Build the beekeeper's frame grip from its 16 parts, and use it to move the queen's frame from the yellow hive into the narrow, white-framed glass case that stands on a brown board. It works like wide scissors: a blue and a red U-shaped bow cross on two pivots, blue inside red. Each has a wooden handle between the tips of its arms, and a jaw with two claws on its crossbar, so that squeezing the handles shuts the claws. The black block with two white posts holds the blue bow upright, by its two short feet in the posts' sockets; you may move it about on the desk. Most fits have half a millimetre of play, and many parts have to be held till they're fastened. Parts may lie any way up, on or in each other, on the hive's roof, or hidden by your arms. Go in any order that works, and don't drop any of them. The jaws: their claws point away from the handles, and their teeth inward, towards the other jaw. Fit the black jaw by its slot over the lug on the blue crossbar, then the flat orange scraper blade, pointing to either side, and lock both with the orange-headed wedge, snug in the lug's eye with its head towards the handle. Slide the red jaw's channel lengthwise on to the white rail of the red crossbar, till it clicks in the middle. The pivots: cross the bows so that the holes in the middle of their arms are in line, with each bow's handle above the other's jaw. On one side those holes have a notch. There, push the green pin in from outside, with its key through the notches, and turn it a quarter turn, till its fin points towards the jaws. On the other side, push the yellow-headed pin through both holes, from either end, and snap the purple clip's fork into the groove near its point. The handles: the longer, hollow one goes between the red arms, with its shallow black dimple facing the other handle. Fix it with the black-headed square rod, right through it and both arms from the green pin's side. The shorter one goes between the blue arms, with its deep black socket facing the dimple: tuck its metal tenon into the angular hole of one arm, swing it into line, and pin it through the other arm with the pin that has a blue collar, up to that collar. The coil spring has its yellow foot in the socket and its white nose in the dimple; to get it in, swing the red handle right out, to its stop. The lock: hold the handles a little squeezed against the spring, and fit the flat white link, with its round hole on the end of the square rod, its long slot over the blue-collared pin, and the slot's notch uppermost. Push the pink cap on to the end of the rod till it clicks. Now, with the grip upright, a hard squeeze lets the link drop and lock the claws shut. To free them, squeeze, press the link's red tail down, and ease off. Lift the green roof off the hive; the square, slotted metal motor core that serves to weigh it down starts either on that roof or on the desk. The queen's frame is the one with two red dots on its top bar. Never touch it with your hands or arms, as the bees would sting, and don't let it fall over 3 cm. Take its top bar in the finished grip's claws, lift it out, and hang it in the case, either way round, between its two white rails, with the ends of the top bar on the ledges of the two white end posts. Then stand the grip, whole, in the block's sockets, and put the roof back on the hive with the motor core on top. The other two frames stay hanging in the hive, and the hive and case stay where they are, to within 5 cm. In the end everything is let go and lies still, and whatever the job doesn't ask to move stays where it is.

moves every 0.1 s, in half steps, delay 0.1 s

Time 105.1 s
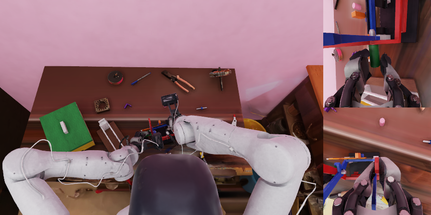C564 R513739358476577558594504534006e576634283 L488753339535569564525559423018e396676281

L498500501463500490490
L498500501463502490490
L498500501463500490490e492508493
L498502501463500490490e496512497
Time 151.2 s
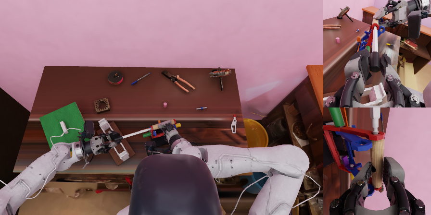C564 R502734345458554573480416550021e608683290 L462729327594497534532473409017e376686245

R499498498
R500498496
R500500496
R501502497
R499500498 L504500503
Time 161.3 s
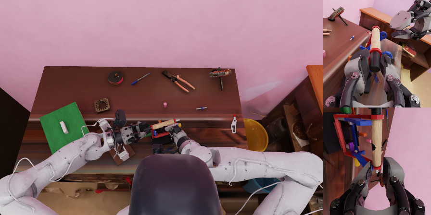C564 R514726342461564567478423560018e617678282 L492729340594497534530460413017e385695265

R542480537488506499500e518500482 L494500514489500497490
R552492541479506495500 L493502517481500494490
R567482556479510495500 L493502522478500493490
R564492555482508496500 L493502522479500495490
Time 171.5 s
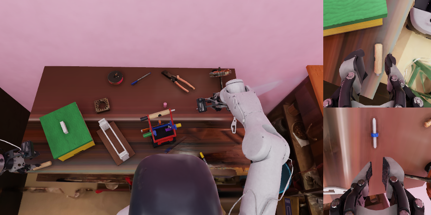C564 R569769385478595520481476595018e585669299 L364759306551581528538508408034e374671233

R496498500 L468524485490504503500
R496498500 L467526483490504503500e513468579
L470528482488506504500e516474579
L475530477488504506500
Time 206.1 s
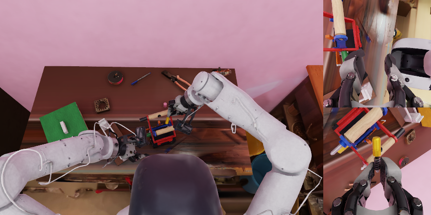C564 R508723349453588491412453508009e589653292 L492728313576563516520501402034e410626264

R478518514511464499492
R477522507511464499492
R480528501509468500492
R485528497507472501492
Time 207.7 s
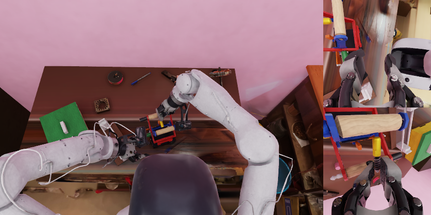C564 R501735349458589482419454462009e575660299 L492728313576563516520501402034e410626264

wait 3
R504502500495500498492
R506504499489498497492
R505508497486498498492
R504510498486500498492
R503508496490500498492
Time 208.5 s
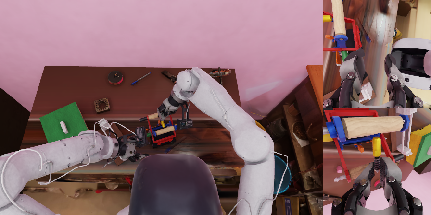C564 R503736348460588473419453466009e573662300 L492728313576563516520501402034e410626264

R499504494
R500500491
R502500490497500499492
R505498488496500497492e498486496
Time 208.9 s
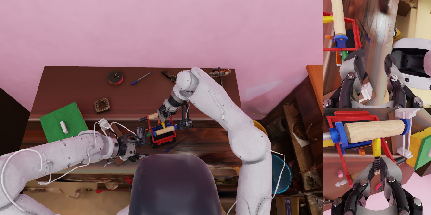C564 R503736346460587471419452467009e572663300 L492728313576563516520501402034e410626264

R506500486e498484496
R505500488498500496492
R505500488496500497492
R507500487
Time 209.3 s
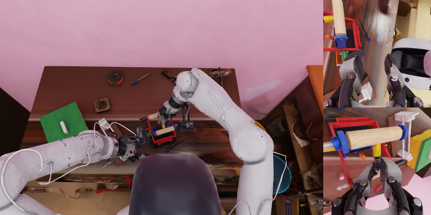C564 R504736344462587470418453467009e573661299 L492728313576563516520501402034e410626264

R507500487496500500492
R504500494
hold
hold
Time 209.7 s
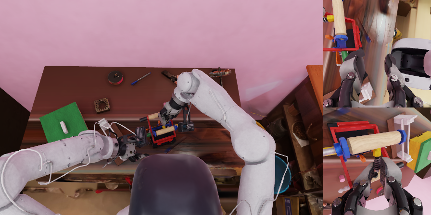C564 R505736343461587469418452468009e574661299 L492728313576563516520501402034e410626264

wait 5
R502500499499500498514
R502500499499500498512
R500500500502500499509
R496500502
R497498504
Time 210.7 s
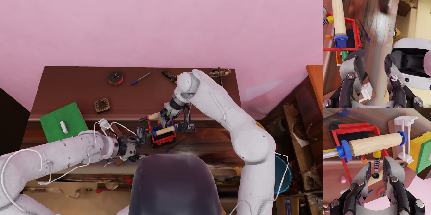C564 R505737342462587468418452469020e574661299 L492728313576563516520501402034e410626264

R498496505
R513470516
R529442526
R549460529507506496520
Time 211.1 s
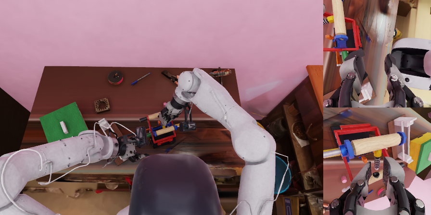C564 R508732343463587467418453469020e575660299 L492728313576563516520501402034e410626264

R562496524510512493520
R566516515509512491513
R563520513509512491500
R562522511509512491500
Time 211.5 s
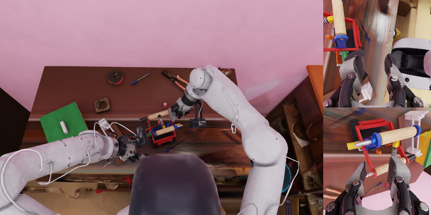C564 R523735347466591476412460474039e583656296 L492728313576563516520501402034e410626264

R566526511508512489500
R566526511510514488500
R566526511511514490500
R566524511511512490500
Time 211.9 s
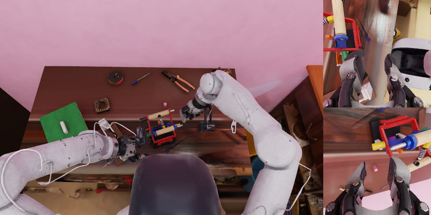C564 R535740349471594483408468480039e590655293 L492728313576563516520501402034e410626264

R566526511509512491500
R566526511509512491500
R566526511510514488500
R566526511510514488500
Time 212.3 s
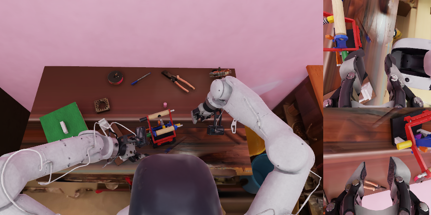C564 R551747351478597491403477488039e597654289 L492728313576563516520501402034e410626264

R565526512509512491500
R567526513509512491500
R567526513511512490500
R566526511511512490500
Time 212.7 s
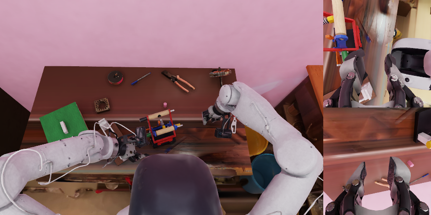C564 R563752353483599497402483495039e602654287 L492728313576563516520501402034e410626264

R566526511510512488500
R566526511510512488500
R565526514509512491500
R567526513509514491500
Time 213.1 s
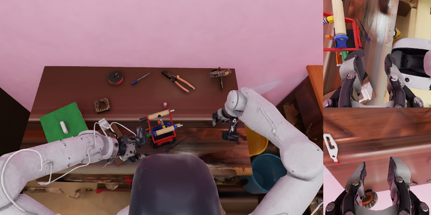C564 R577758355491600504400491502039e606656284 L492728313576563516520501402034e410626264

R567526513510514488500
R565528509508512489500
R559526510509510491500
R542518508506508495500
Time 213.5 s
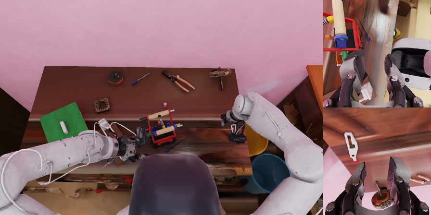C564 R591764357499599510401498512039e610658283 L492728313576563516520501402034e410626264

R532514506504506495500
R531512509506506495500
R531512509506506495500
R526510507504504495500
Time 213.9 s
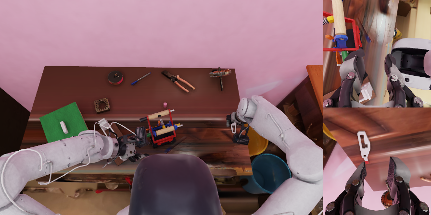C564 R597767357503599512401501516039e611659282 L492728313576563516520501402034e410626264

R520508508503504496500
R517506507
R514504506504502498500
R514504506505502497500
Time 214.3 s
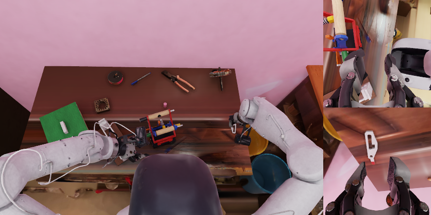C564 R601768358505599513402502518039e612660282 L492728313576563516520501402034e410626264

R513504507504502495500
R513504507
R508502507e506508499
R501500506e505508497
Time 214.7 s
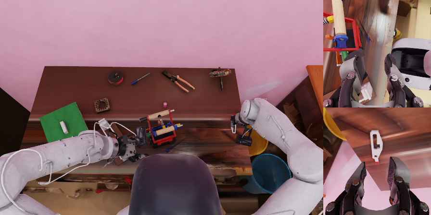C564 R604769358507599514402504519039e613661282 L492728313576563516520501402034e410626264

R496498505
R496496506
R496496506
R496496506
R496496506
R496496506
R498496505
R500498504
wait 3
R497522504
R497540504
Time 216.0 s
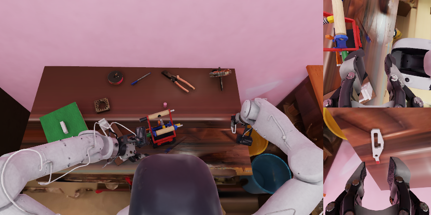C564 R604770359507599515402504519039e613662282 L492728313576563516520501402034e410626264

R497546499
R498536501
R498522501
R498518501
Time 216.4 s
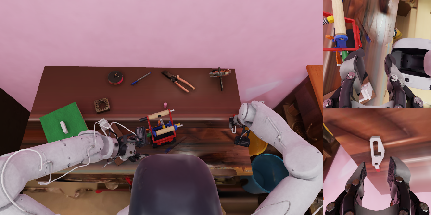C564 R604778359507599515402504519039e612666284 L492728313576563516520501402034e410626264

R496518502
R496518502
R498516501
R498512501
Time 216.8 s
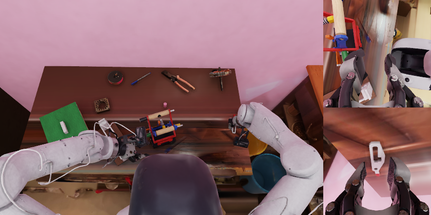C564 R604781360507599515402504519039e612668285 L492728313576563516520501402034e410626264

R498512501
R497514504
R496510502500500500460
R497504499500500500461
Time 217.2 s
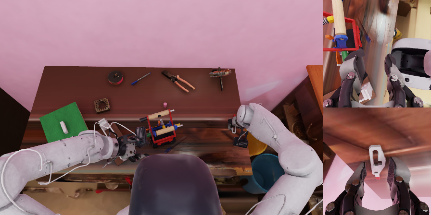C564 R604783360507599515402504519027e611669286 L492728313576563516520501402034e410626264

R496502497500500500474
R496502497500500500477
R496502497499500503477
R496502497499500503477
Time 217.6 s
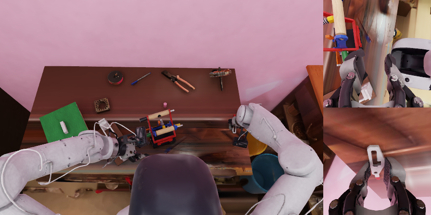C564 R604783360507599516402504519024e611669286 L492728313576563516520501402034e410626264

hold
hold
hold
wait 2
R499478498 L510488524493498513540
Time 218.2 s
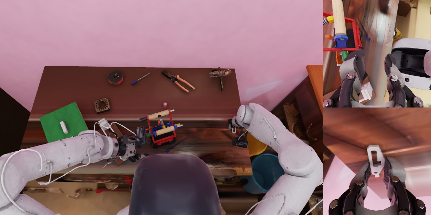C564 R603783360506599515402503519024e611668285 L492728313575565515521499402040e414624264

R499456498 L518476549486496525540
R500456504 L518474547493498522540
R479458502502496513490 L518476549493498522540
R458458492499492525490 L519478555486498530540
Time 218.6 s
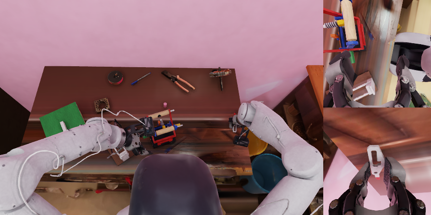C564 R601777359502599514402500518024e613666284 L494725320564576511524494403090e423621266

R469464500503494519490 L518480547493500522529
R462466501502494521490 L518494549493498522514e552506527
R444464495500490531490 L519504555486496530500e568520544
R464472500502494521490 L522498543492500520500
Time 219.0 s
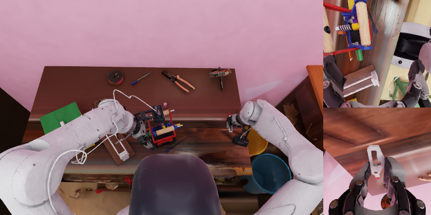C564 R590770357483598513403481512024e616665281 L498723330548588505528490404119e437621270

R464474500501494520490 L520510544492500520500
R446466496501492529490 L518522553485496528500
R462474500502494521490 L518518545490498521500e534542548
R466478495499494521490 L517522545492498520500e523556553
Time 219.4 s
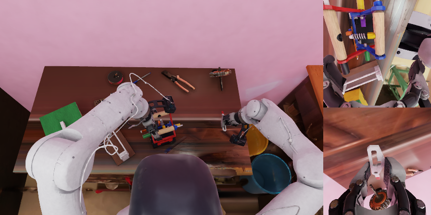C564 R581765357467594513406466508024e618666279 L501726339533594499530488405119e450627279

R449470492499492530490 L520526553485496523500
R462476497502494521490 L524524542489498519500
R461476495500494522490 L514512522498500505500
R444468493500490531490 L504502507e485512510
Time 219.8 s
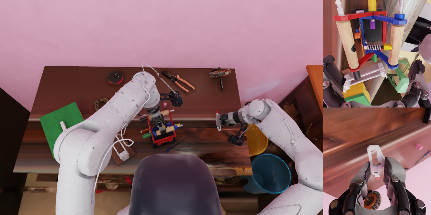C564 R571760355450586510414450503024e620668278 L504730345522597493534485407119e455637287

R465478498501494520490e508520498 Le478508509
R466478495499494521490e506522499
R447468493500492531490
R462478497499494521490
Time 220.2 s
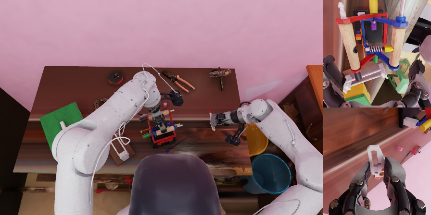C564 R560754353434575506425434498024e621672278 L504729346523597493533486407119e453638288

R464480496499494521490
R447468493500490531490
R461480495499492521490 Le486508507
R461482495498494519490 Le483508506
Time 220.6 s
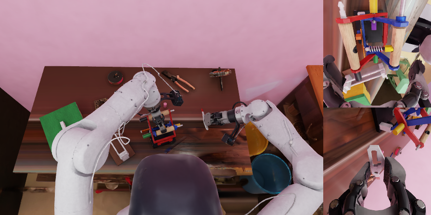C564 R552749351422563502437422496024e620675279 L503730346522597493534486407119e453638288

R445468494499492530490
R459478494501492520490
R461482495501492520490
R449470492499490530490
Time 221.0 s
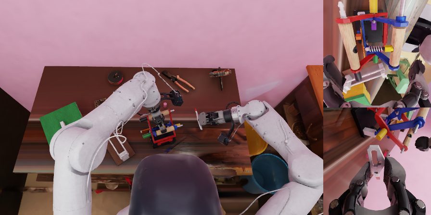C564 R541742350411546497454411492024e618679281 L504730346523597493533485407119e451639289

R459480494499494521490
R466486495500494518490e493526508
R464478496500494522490e489528510 Le488508506
R461480495499494521490 Le486508507
